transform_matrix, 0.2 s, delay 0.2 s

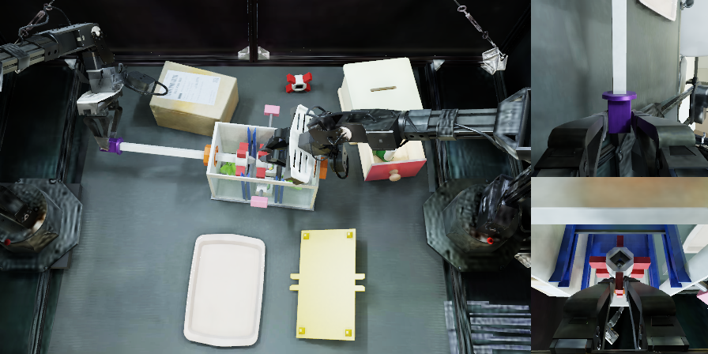R 116 -26 133, 8 64 -76, -99 12 0, 9. L 156 303 107, -72 -10 -69, -70 8 71, 24. Camera -308 -24 1066, 37 0 -93, 0 -100 0
right matrix: -0.090 -0.993 0.081 0.116 -0.757 0.121 0.642 -0.026 -0.647 -0.004 -0.762 0.133; gripper: 0.009
left matrix: 0.019 -0.696 -0.717 0.156 -0.992 0.078 -0.102 0.303 0.127 0.713 -0.689 0.107; gripper: 0.024

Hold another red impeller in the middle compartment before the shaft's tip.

right gripper: 0.000
left matrix: 0.020 -0.705 -0.709 0.157 -0.991 0.080 -0.107 0.291 0.132 0.704 -0.697 0.109; gripper: 0.000
